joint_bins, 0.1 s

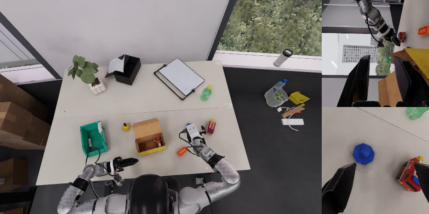R joints -67 -84 74 -17 89 28 -34, 354 -239 98, 76 -12 -64, 21 -88 42, 74. L joints 12 84 3 -24 34 -54 25, 173 85 203, 24 -97 0, -2 -1 -100, 30. Camera 69 -32 1002, 43 -1 -90, -2 -100 0

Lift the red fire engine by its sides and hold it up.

140 127 128 130 128 108 125 229 128 128 128 128 128 128 128 91
